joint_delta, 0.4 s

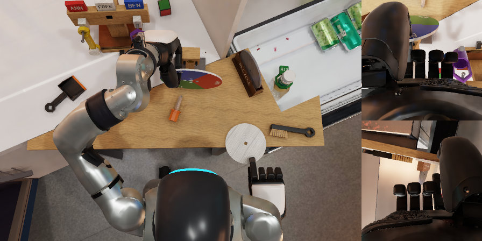R joints 66 -12 -5 -10 -91 -10 -86, 105 -177 12, 74 45 -50, 50 14 86, 33, tips -65 75 186, -70 126 191, -56 85 122, -74 95 116, -93 101 109. L joints -112 56 -68 -4 -16 58 -62, 329 30 177, -17 -46 -87, -98 13 12, 4, tips -23 -83 190, -25 -109 194, -29 -83 134, -49 -87 131, -70 -93 128. Camera 81 27 878, 18 0 -98, -1 -100 0

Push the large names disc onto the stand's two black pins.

R500500500500500500500498t500499500i500500500 L492452474622522435477496t500500500
